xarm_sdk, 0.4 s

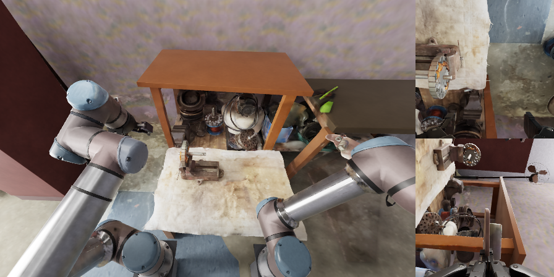R 398 -641 306, 62 79 0, -3 3 100, 3. L 372 330 422, 49 2 -87, -3 100 1, 87. Camera -114 20 895, 70 3 -71, 4 -100 -1
right.set_servo_cartesian([398.2, -641.3, 305.9, 90.1, 2.4, 141.7])
right.set_gripper_position(25)
left.set_servo_cartesian([371.8, 330.0, 421.9, 179.4, 29.4, -178.8])
left.set_gripper_position(849)

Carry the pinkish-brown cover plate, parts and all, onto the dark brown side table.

right.set_servo_cartesian([440.9, -710.3, 330.4, 90.1, 2.4, 121.4])
right.set_gripper_position(3)
left.set_gripper_position(850)
